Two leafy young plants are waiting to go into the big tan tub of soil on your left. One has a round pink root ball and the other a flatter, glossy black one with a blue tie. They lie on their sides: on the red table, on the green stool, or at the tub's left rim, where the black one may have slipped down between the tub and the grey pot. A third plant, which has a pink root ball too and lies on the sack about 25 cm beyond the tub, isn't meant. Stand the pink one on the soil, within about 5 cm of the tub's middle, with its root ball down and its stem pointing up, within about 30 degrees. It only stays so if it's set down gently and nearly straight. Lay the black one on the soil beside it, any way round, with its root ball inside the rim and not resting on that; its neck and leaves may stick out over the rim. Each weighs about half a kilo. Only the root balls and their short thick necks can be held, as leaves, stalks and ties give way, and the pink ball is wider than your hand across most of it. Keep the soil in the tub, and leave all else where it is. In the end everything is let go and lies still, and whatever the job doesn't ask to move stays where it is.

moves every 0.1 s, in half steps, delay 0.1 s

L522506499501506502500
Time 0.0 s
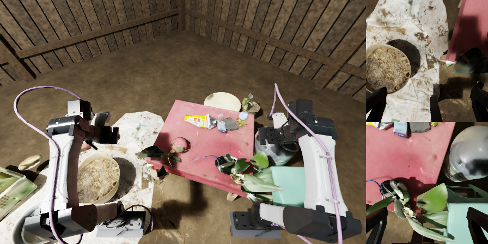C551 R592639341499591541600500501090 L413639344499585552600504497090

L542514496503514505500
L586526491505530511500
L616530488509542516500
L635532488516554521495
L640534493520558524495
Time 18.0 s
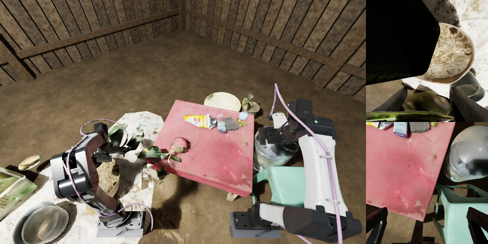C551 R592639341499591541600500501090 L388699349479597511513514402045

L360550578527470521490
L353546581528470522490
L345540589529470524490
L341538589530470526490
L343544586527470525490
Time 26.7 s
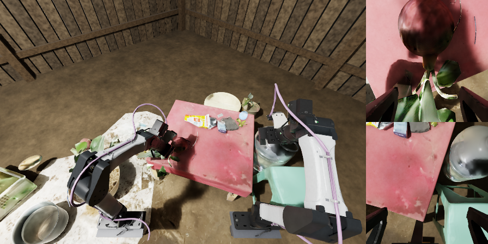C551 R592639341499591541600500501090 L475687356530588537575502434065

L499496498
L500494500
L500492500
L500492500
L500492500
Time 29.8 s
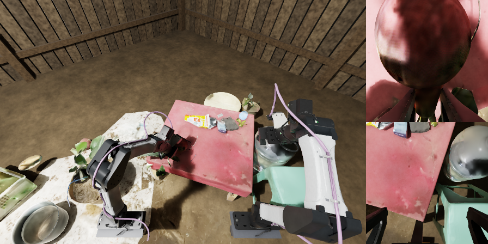C551 R592639341499591541600500501090 L481704362531587538576501435025

L499498503501500502476
L499498503501500502476
hold
hold
hold
hold
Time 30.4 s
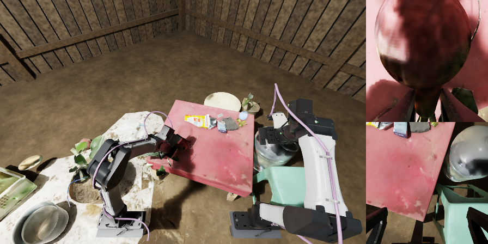C551 R592639341499591541600500501090 L481704362531587538576501435025

L498480501
L498462501
L491420500499502503490
L487382500497502503490
L464346499494504505490
L445318501495506504490
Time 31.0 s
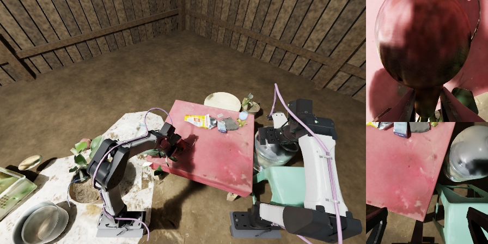C551 R592639341499591541600500501090 L478699360523592530576502435025

L405328495493508508490
L375356478485508511490
L353406458477510517490
L346442443470514521490
L345460441468516521490
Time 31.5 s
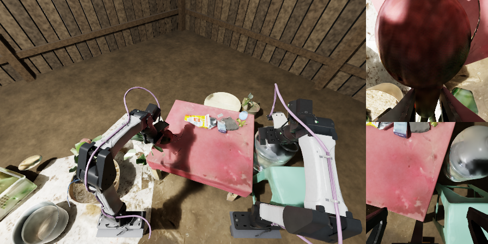C551 R592639341499591541600500501090 L457677362513597521576504435025

L349462449472518520490
L350470457474518521490
L351484459471520522490
L353506458467520524490
L352520456463518526490
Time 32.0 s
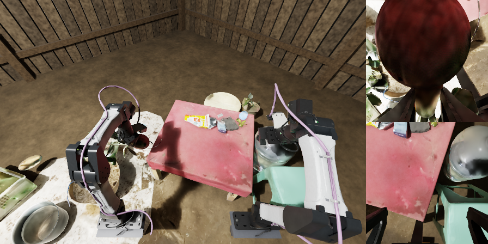C551 R592639341499591541600500501090 L425674356497600502573503432024

L354532455463518526490
L356540454463516526490
L357548454462516527490
L357554454462516527490
L356556456462516527490
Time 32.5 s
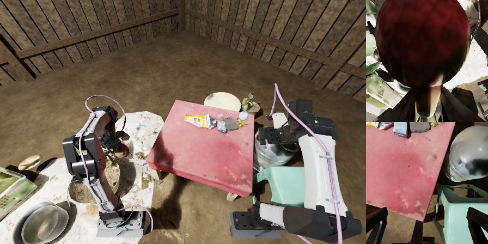C551 R592639341499591541600500501090 L394686351479596480569500427024

L355556457464516528490
L353554458464514528490
L354552455464514528490
L359560457464514528490
L363566460466514527490
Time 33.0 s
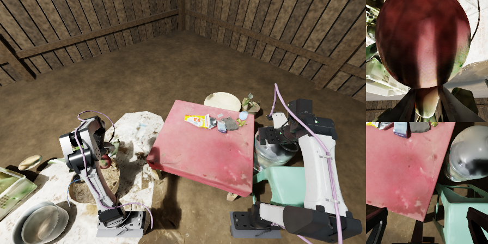C551 R592639341499591541600500501090 L369701346466587465566496425024

L394574470470514525490
L421580477473512523490
L454566486481512520490
L475552489485510516490
L486530489488506512490
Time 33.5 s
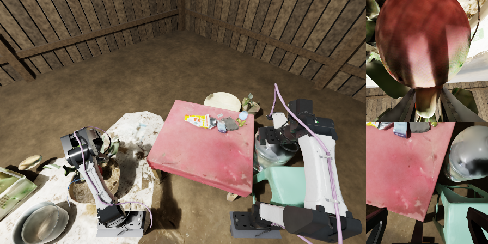C551 R592639341499591541600500501090 L353721342455578457564494423024

L491518484486506509490
L493502481485504507490
L495490480487504506490
L495480480487504506490
L495476480487504506490
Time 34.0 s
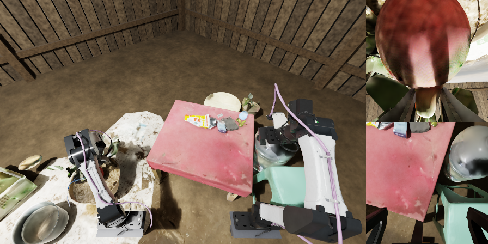C551 R592639341499591541600500501090 L352728343453578457563496423024

L498476477485504505490
L498476477485504505490
L501478478486504502490
L502480481487502501490
L503482488491502500490
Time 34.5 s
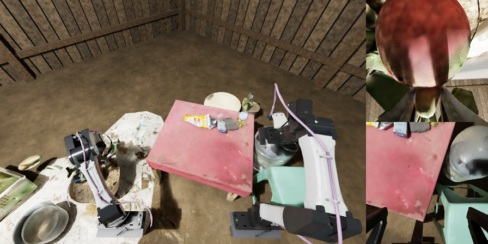C551 R592639341499591541600500501090 L351727342451575455563494422024

L500486496
L498488501
L500492504
L500492504
L498492505
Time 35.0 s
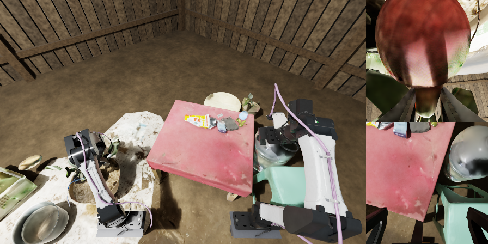C551 R592639341499591541600500501090 L352727340451573452562491422024

L498494505
L500494504
L499498503
hold
hold
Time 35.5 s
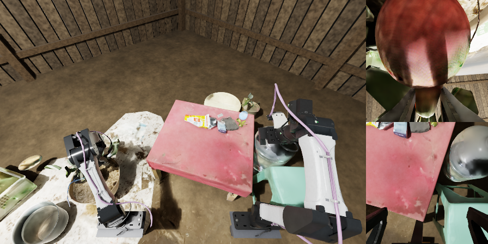C551 R592639341499591541600500501090 L351725341451573453562492422024

hold
L501508502
L501514502
L501518502
L500524500
L500528500
L500532500
L500538500
L502544499
L503546497
L503552497
L504556494
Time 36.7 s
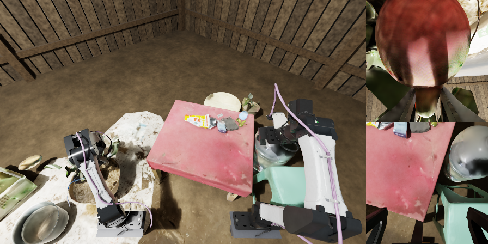C551 R592639341499591541600500501090 L351726341450574455562494422024

L504556494
L504556494
L505556496
L503554497
L504556494
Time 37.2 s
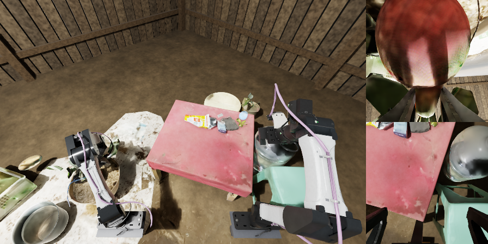C551 R592639341499591541600500501090 L351730341450574454562493422024

L503554497
L503554497
L503558497
L503564497
L502568495
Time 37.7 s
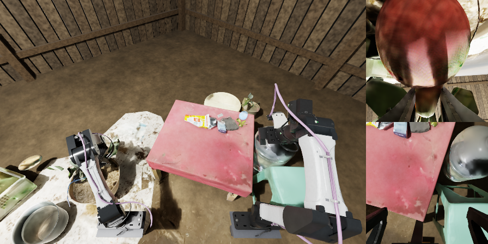C551 R592639341499591541600500501090 L351731341449573454561493421024

L504566494
L500500500500500500490
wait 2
L499504498
L499504498
L499504498500498500532
L499504498500498500532
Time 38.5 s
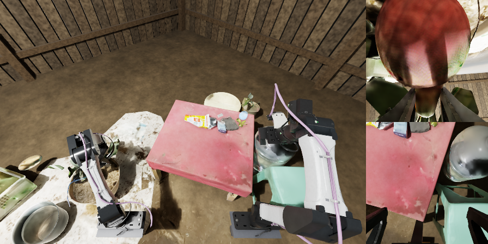C551 R592639341499591541600500501090 L351731342448572454560492420026

L499506498500498500527
L503514501
L505518502505498496500
L505518502
L505518502
L513504509
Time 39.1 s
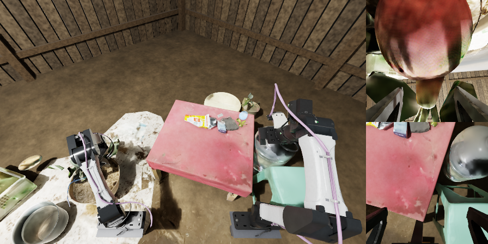C551 R592639341499591541600500501090 L350729341447571453560492420055

L523490516
L535456528
L550426541
L555394543
L554372535
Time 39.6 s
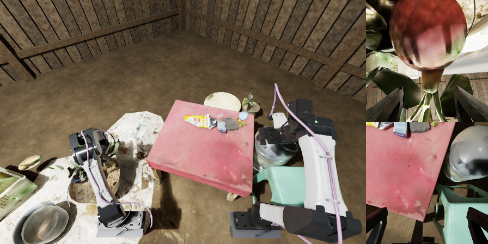C551 R592639341499591541600500501090 L354724347447572455559493420055

L542376514497496497500
L533390500494496496500
L527420487491496495500
L525442486489496494500
L520464486491498495500
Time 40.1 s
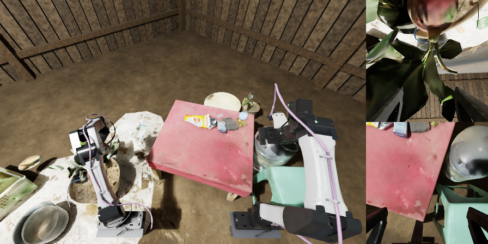C551 R592639341499591541600500501090 L359704353447572456560496420055

L516478491494498496500
L513488490496498495500
L510490493
L509490496
L508490498
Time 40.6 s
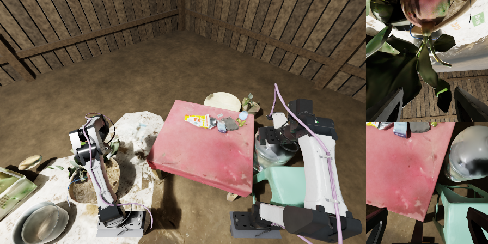C551 R592639341499591541600500501090 L361702352448572454560493421055

L506492499
L504492500
L503494501
L500496500
hold
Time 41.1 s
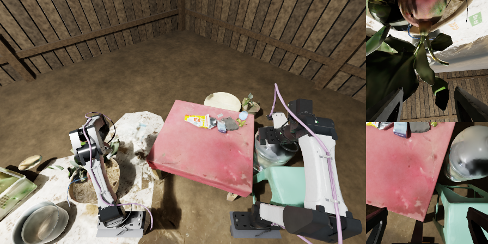C551 R592639341499591541600500501090 L362701352449572453561492421055

hold
hold
hold
hold
hold
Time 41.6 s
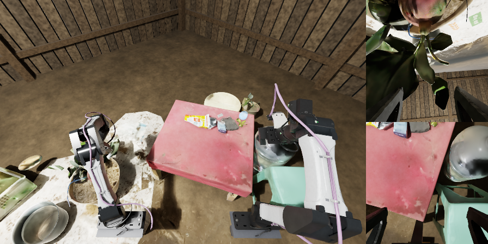C551 R592639341499591541600500501090 L362700352449572453561492421055

hold
hold
hold
hold
hold
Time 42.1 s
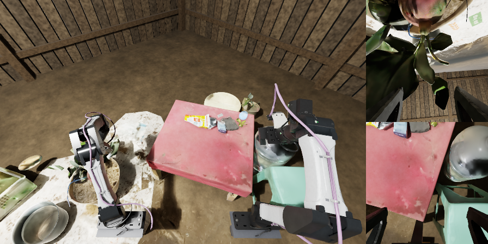C551 R592639341499591541600500501090 L362700352449572453561492421055

hold
hold
hold
hold
hold
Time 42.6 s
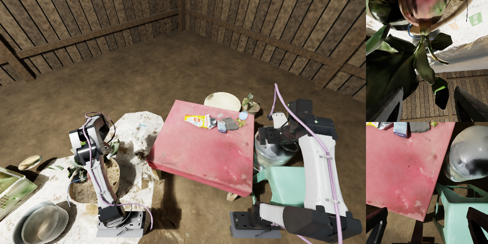C551 R592639341499591541600500501090 L362700352449572453561492421055

done
